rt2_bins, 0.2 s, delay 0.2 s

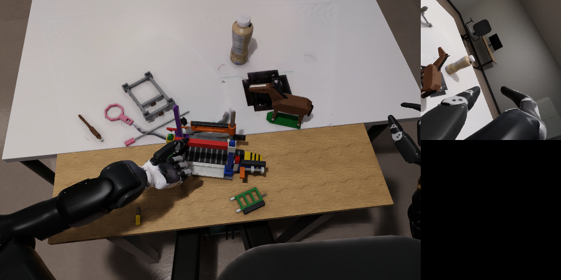R 428 -340 317, 85 53 -2, 25 -37 89, 27, tips -1 92 171, -1 139 178, -14 100 120, -32 100 120, -50 102 118. L 461 93 176, 71 -70 4, 2 -4 -100, 21, tips -1 102 163, -4 141 174, 7 102 116, 26 106 115, 44 111 111. Camera 117 64 872, 44 -3 -90, -8 -100 0

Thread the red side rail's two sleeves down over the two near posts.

0 128 128 128 128 128 128 178 128 128 128 128 128 128 128 128 128 128 128 128 128 128 128 128 128 124 128 128 128 255 128 128 128 128 128 128 128 128 128 128 128 128 128 128 128
